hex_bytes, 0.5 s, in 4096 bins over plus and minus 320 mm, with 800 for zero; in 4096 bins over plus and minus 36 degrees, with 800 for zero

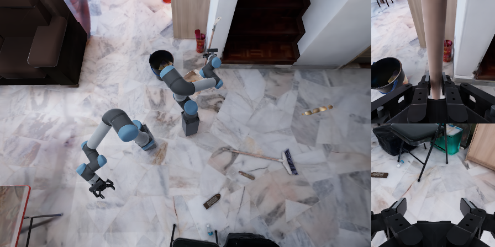R -580 1524 -39, 50 64 -58, -76 0 -65, 85. L 203 1434 1162, -15 61 78, 99 8 13, 16. Camera 2149, 0 95 32, 100 0 0

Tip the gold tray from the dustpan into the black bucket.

8008008008008008000098147B68228447EE7C5FFF
